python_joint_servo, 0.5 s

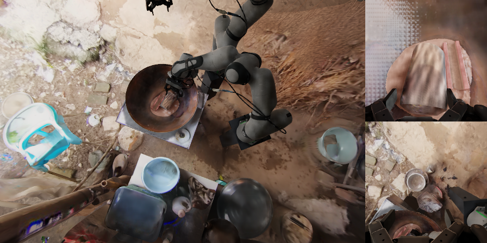R joints -15 -29 -22 -132 -11 104 63, 307 -561 501, 0 0 -100, -99 11 0, 89. L joints -87 54 28 -99 28 131 -133, 408 -173 102, 55 45 -70, 66 -75 4, 89. Camera 493 289 1413, -7 -19 -98, -93 36 0
right.servo_j([-0.266, -0.509, -0.385, -2.301, -0.188, 1.816, 1.107])
right.gripper.move(0.089)
left.servo_j([-1.520, 0.946, 0.482, -1.729, 0.496, 2.294, -2.325])
left.gripper.move(0.089)

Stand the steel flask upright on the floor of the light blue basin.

left.servo_j([-1.510, 0.991, 0.480, -1.685, 0.491, 2.304, -2.337])
